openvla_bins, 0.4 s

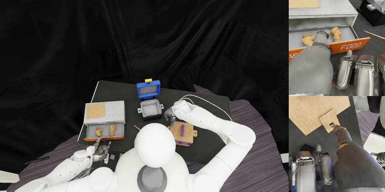R 182 188 1121, 8 80 60, 24 57 -79, 55, tips -47 -66 205, -45 -133 203, -23 -72 106, -6 -78 95, 15 -80 89. L -273 312 1120, 34 -77 54, 72 58 37, 66, tips -53 61 200, -51 142 201, -18 76 104, 0 81 93, 21 83 87. Camera 1243, 0 -48 -88

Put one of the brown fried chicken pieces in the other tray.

128 128 128 128 128 128 153 128 128 128 128 128 128 128 128 128 128 128 128 128 128 128 138 111 115 181 105 211 188 128 128 128 128 128 128 128 128 128 128 128 128 128 128 128
